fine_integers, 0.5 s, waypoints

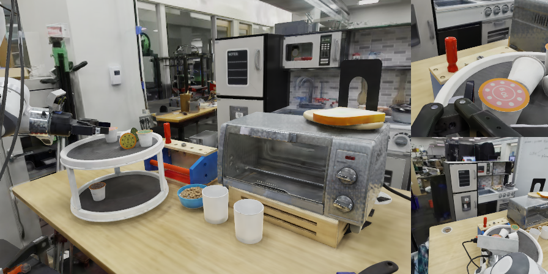R 537 317 226, 72 -66 -21, -67 -74 3, 78. Camera -31 -427 433, 81 52 -28, 53 -85 -5
53666,31711,22624,19944,-7474,15967,7843

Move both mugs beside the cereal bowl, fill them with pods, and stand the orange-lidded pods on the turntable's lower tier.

54435,32214,21720,20096,-7479,16327,7790
